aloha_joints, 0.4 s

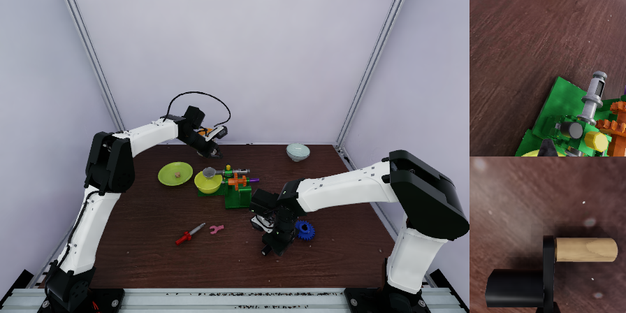R joints 61 103 61 -48 -3 17, 142 -132 27, -5 3 -100, 68 -73 -6, 6. L joints -27 136 124 -45 33 16, 477 58 137, 16 -69 -71, -82 -49 29, 0. Camera -171 6 665, 77 -1 -63, 0 -100 1
[-0.475, 2.379, 2.166, -0.787, 0.576, 0.284, 0.00, 1.070, 1.794, 1.067, -0.831, -0.053, 0.299, 0.06]

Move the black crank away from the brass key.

[-0.479, 2.378, 2.162, -0.784, 0.575, 0.283, 0.00, 1.071, 1.806, 1.046, -0.779, -0.100, 0.265, 0.00]
